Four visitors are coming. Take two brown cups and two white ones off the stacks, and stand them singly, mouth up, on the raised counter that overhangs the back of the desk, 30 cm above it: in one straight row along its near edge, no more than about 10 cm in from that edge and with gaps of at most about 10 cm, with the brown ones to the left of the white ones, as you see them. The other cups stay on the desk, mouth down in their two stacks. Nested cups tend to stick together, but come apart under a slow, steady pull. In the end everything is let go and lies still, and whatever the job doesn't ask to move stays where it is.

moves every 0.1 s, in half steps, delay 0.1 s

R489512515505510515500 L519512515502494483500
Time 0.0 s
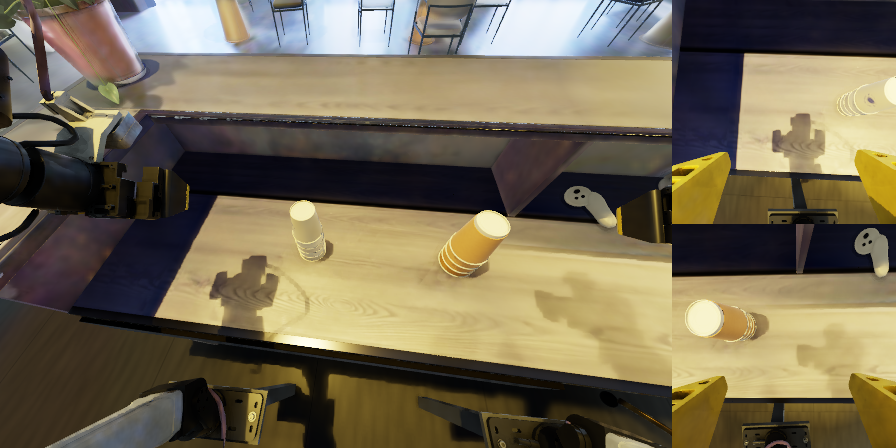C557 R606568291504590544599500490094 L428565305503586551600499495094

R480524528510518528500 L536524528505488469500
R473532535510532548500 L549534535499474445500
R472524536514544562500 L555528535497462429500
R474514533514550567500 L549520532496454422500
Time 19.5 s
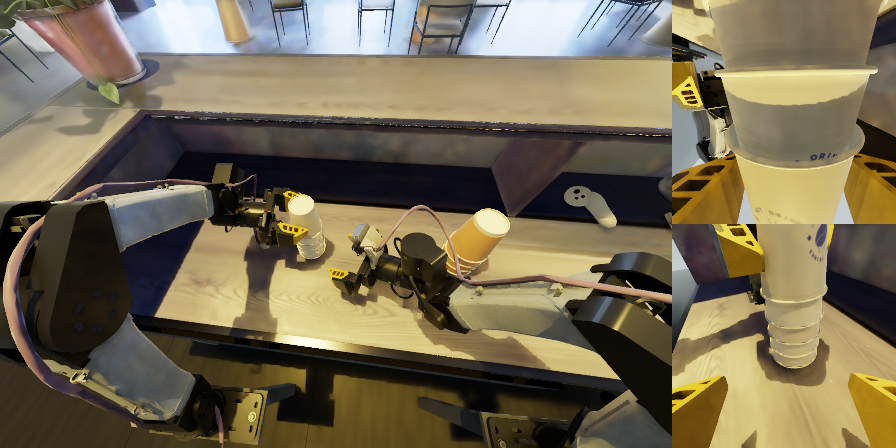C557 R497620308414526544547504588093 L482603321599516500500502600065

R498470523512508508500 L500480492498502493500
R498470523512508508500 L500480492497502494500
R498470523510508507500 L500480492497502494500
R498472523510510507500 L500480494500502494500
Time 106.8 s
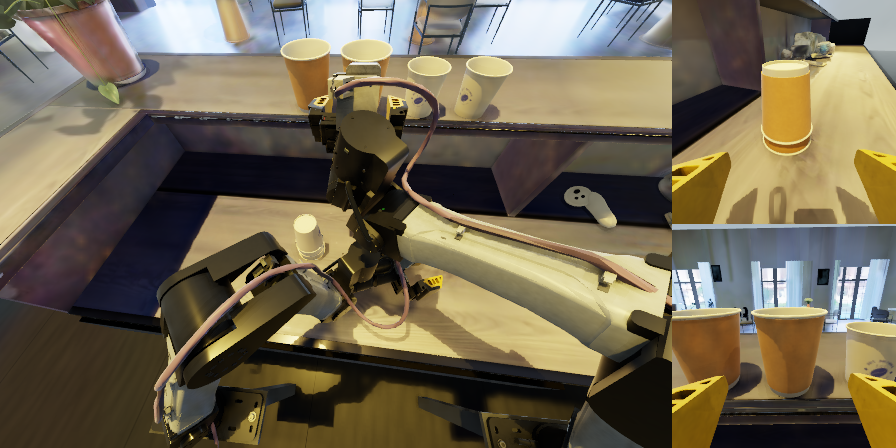C557 R508552347512485598599498487093 L549620304595512530531499405094

R510470477
R509472478
R509472478
R509472478
R509472478
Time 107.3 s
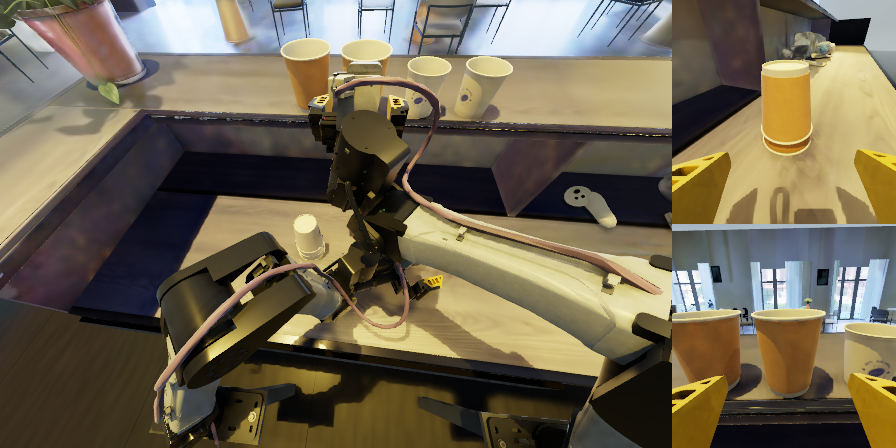C557 R508551346512485598599498487093 L549620304595512530531499405094

R508472483
R505480488
R501494496
R499506499
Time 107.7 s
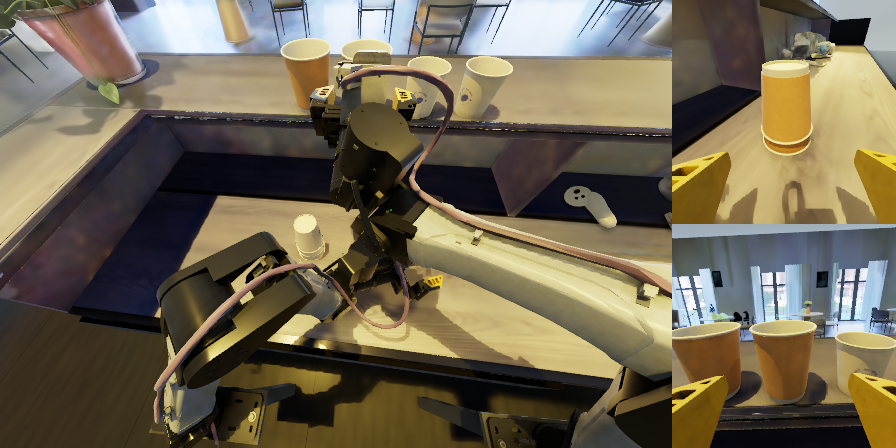C557 R509547344513483598599501487093 L549620304595512530531499405094

R497510500
R497508500
R497506500
R497506500
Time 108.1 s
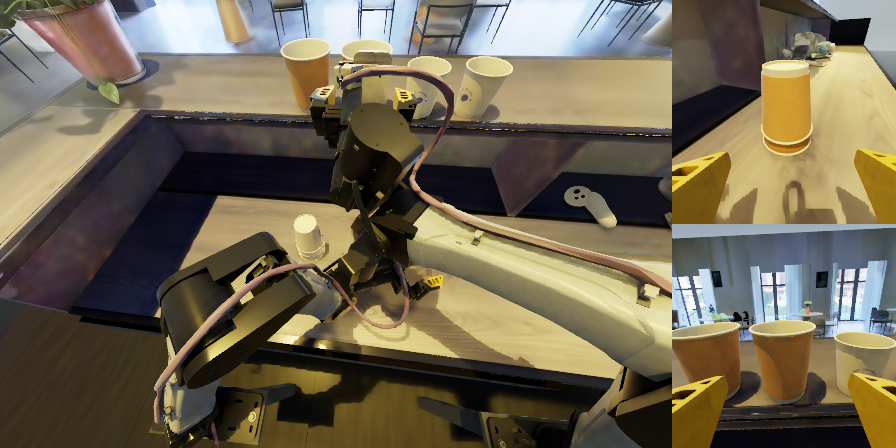C557 R509547344513483598599501487093 L549620304595512530531499405094

R497506500
R497506500
R497506500
R499506501
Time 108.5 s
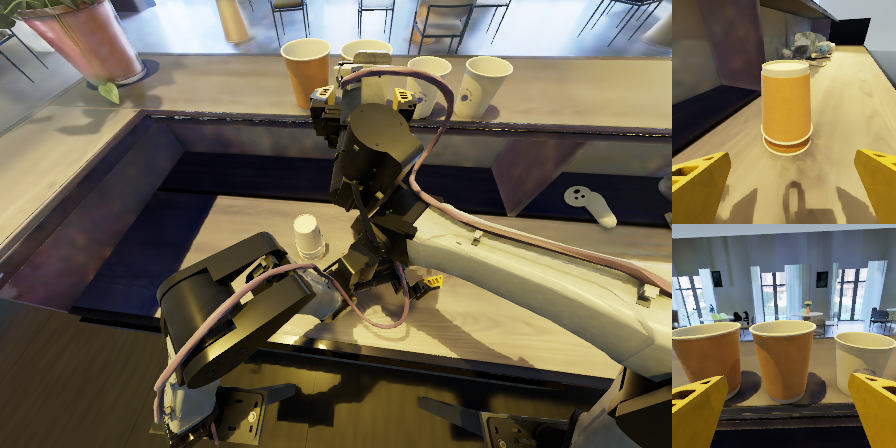C557 R509547344513483598599501487093 L549620304595512530531499405094

R499506501
R499504501
R499504501
hold
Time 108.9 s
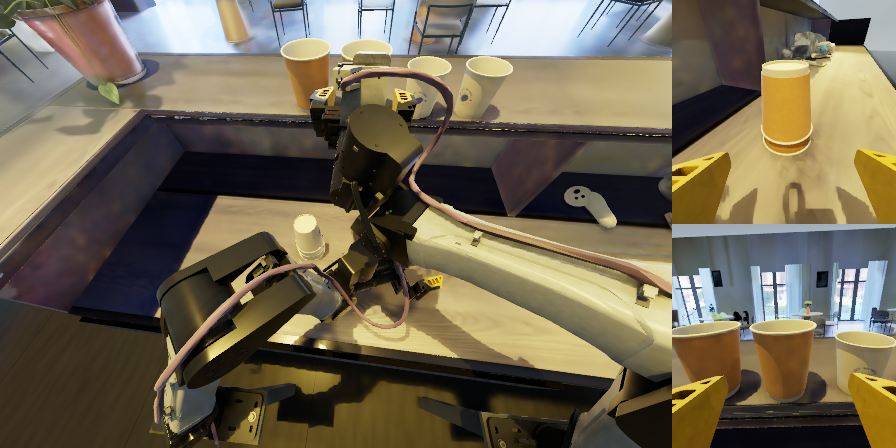C557 R509547344513483598599500487093 L549620304595512530531499405094

hold
hold
hold
hold
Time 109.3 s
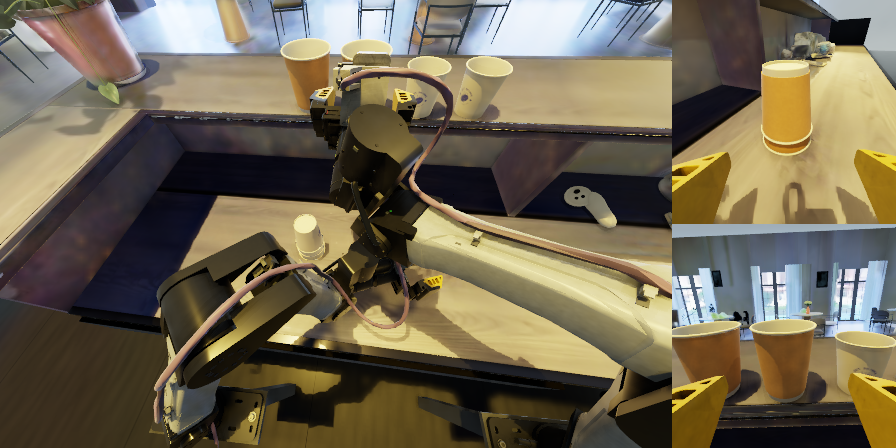C557 R509547344513483598599500487093 L549620304595512530531499405094

done
